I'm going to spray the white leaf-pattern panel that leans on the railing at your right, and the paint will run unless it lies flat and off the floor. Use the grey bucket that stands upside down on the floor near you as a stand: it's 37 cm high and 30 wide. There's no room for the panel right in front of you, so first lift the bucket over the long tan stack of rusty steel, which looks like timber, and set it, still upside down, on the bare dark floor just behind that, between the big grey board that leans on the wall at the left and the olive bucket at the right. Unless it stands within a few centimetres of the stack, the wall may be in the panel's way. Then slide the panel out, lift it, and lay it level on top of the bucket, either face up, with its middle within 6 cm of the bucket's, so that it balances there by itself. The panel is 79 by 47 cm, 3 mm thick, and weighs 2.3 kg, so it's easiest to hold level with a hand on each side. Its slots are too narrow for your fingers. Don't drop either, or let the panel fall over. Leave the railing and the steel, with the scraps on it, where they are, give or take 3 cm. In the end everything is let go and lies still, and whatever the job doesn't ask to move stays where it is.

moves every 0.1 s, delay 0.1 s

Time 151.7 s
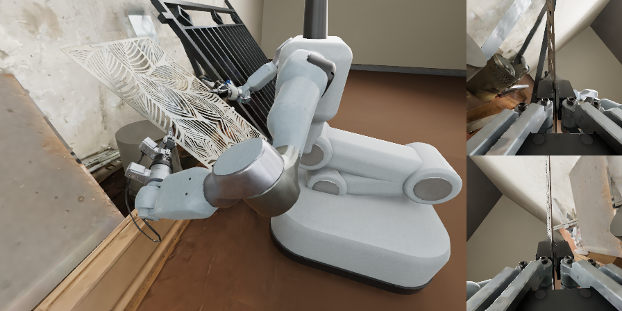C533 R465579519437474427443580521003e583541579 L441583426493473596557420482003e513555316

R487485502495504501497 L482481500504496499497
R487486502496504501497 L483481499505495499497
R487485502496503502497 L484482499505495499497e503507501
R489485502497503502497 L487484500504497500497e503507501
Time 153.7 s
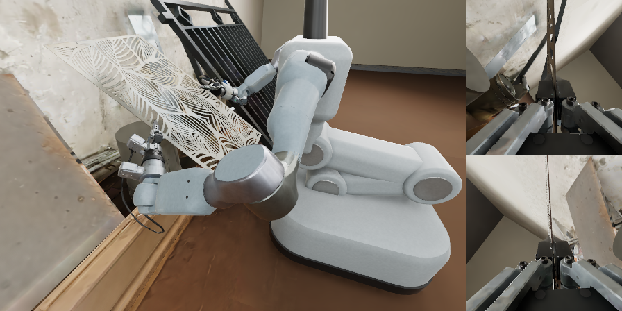C533 R456574520430468437446582518003e580544579 L431577426481468593554418482003e513558317

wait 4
R497503502499501499497 L496503501500500499498
R494506503498502497497 L493506502500499498498
R488515507497505494497 L485514505499498494498
R484522510495507492497 L480520508499497491498
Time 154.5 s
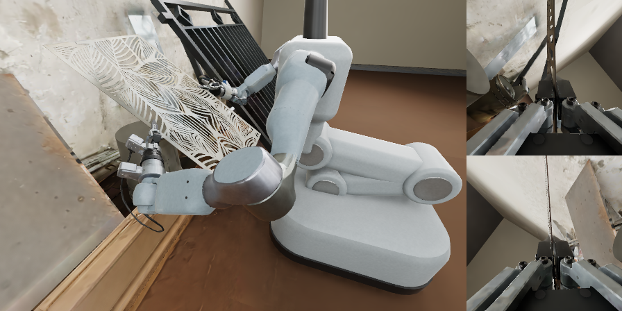C533 R453575521427468440449584518003e579545579 L427578428479468592550415482003e512561318

R482527510494507491497 L476523510499496490498
R480528511494507491497 L475526511499496490498
R482526510495507492497 L477524510499497491498
R482526509496507492497 L477523509498497491498
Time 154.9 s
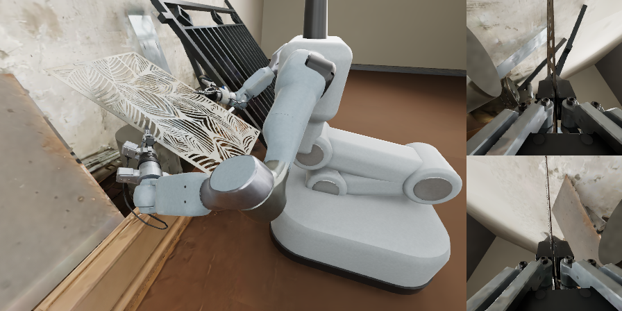C533 R446584526417472451461591514003e576548578 L417587432469472591539409485003e510567323

R480527510495507491497 L474523510498496490498
R480526510495507491497e496516496 L474524510498496490498
R478525511496506492497e496518495 L475524512498497491498
R476524512496505492497 L474522512497497492498
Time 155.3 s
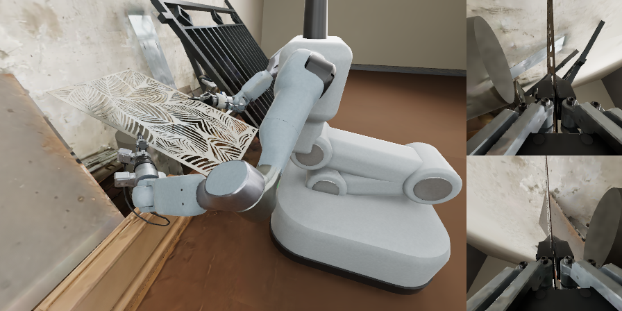C533 R437595530410480461474596511003e573552577 L406596436461480590526404489003e507573328

R475522512496504492497 L475521512497497492498
R475521511497503493497 L476520512497498492498
R473521511497501493497e490519493 L474520512497499493498
R471520512498501493497e491521491 L474519512497499493498
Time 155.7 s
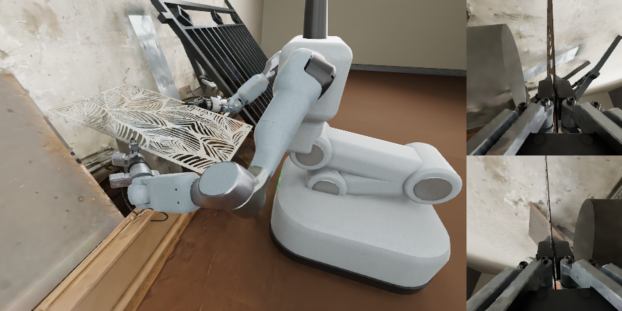C533 R427603535407488466486599506003e568557575 L395604440456488589514401494003e502577334

R483512508499501496497 L485511508498499496498
R483513507498500496497 L485512507498499497498
R478517509498500495497 L481516510497499495498
R477517510499500495497e490518490 L480517510497499495498
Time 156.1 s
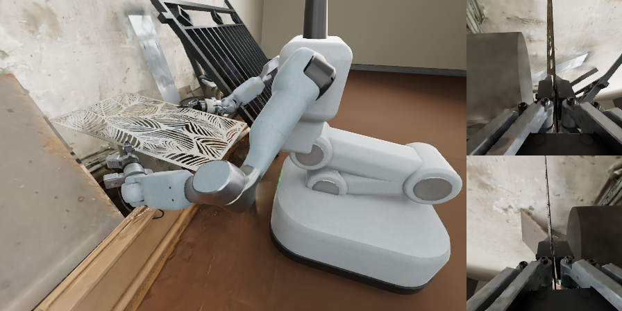C533 R418610539406494468493600503003e565563572 L387610444453495588507400497003e498580340

R481514507499500496497e494520490 L484514508498500496498
R486513506499501497497 L488513506498500497498
R489513505499500497497 L491513505498500497498e489496509
R492508504 L495509505e490494505
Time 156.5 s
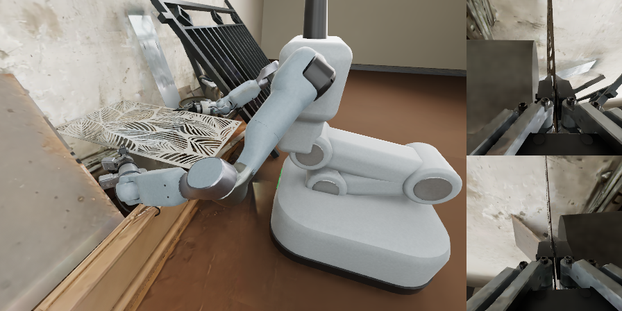C533 R413615541405498468497600501003e562568569 L382614446452498588502400499003e494581345

R495506503e501512494 L498508504
R496506501500500499497e503514493 L499508502
R498509501 L500510502499501499498
R499508501 L500509502
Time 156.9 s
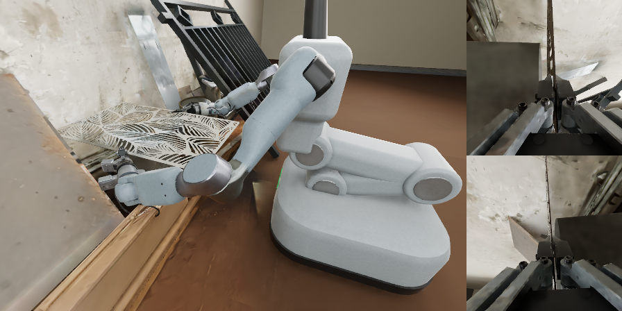C533 R411618542405500468499600500003e560572567 L380618447452499588500400499003e492580347

R498506501 L501506502
R499505501 L501506502e494494501
R499505500e503510495 L501506502e493492500
R499505500500500499497e504511495 L502506502
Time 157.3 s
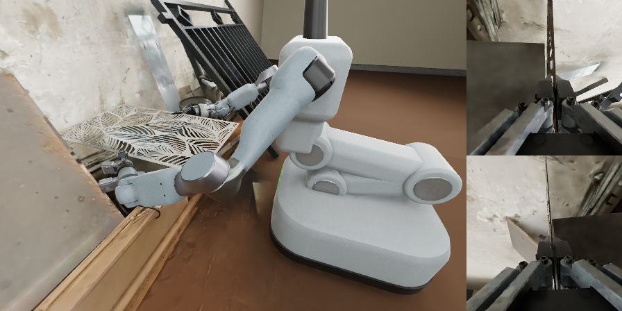C533 R410620543405500468499600501003e560574565 L379620447452499588500400499003e491580349

R499505500 L502505501
R500503500 L502503501
L502501501
L502500502
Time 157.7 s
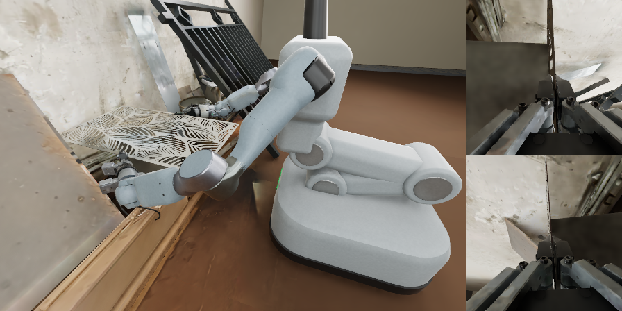C533 R410621542405500468500600500003e561576564 L379621447452500588500400500003e490579349

L502500502
L502500501
L502501501
L502501501
L502500501
hold
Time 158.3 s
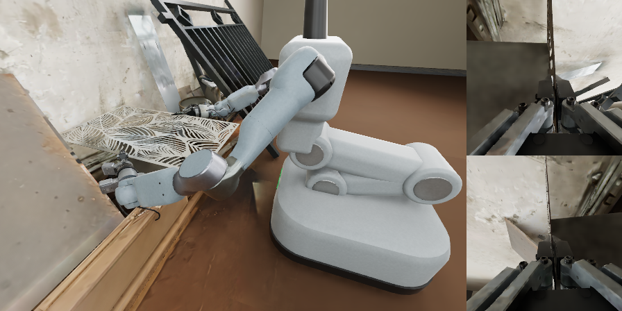C533 R410621542405500468500600500003e561576564 L380621447452500588500400500003e490579349

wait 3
R500500500500500500540 L501500501499500500540
R500500500500500500540 L501501501500500499540
R500502498500500499540 L500503501499500499540
R503510496501499497529 L501511499498500499529
R505513496501499497517 L501512498498499499517
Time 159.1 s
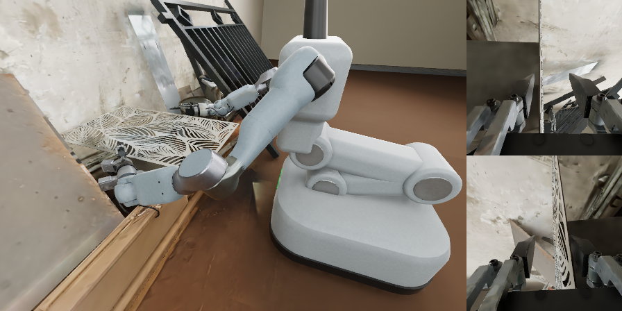C533 R409618543405498469498600500047e560576564 L379618448453498588501400498047e489579349

R504510498501499498508 L501510498498499499508
R502507499 L502507499
R501504500 L501502499
R501503500
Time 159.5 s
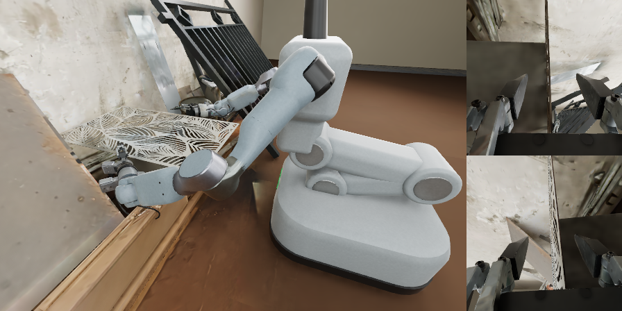C533 R410620543405500468500600500059e561576564 L380620447452500588500400500059e490579349

hold
R502501503500501500500 L503501495
R503500506500503500500 L505501489
R506499511500506500500 L510500478
